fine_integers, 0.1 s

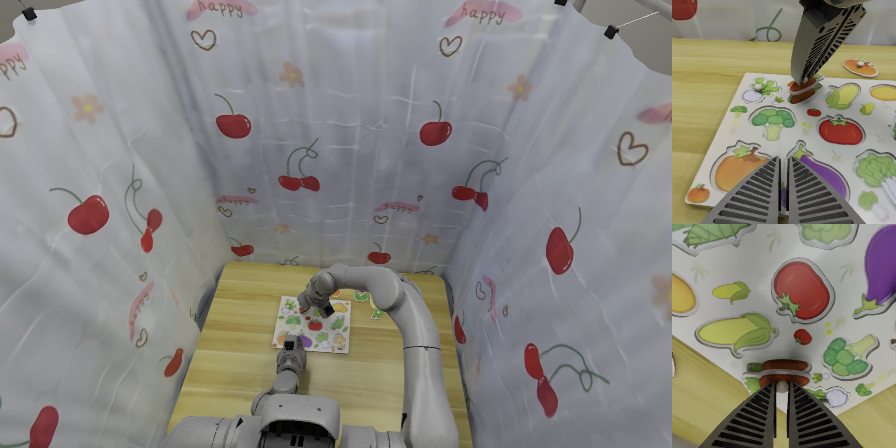R 564 107 43, 27 30 -91, -73 69 2, 12. L 420 122 22, 75 7 -65, 9 -100 -1, 7. Camera -91 -65 1277, 67 4 -74, 7 -100 0
56366,10661,4259,-10873,25316,2506,1171,41973,12216,2219,-28149,-1214,-12916,669

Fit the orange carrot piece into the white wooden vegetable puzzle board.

56147,10647,3375,-11096,25269,2442,0,41997,12207,2248,-28146,-1221,-12939,0
